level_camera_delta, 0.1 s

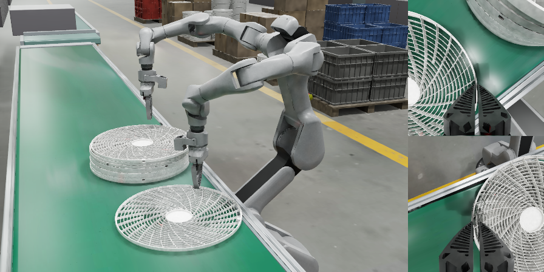R -273 708 2225, 1 100 -1, -5 -1 -100, 15. L -28 843 1725, 0 100 2, 35 -2 94, 5. Camera 873, 0 34 94, 100 0 0

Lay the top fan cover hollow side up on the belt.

R501505506501499501501 L497503498498500501495
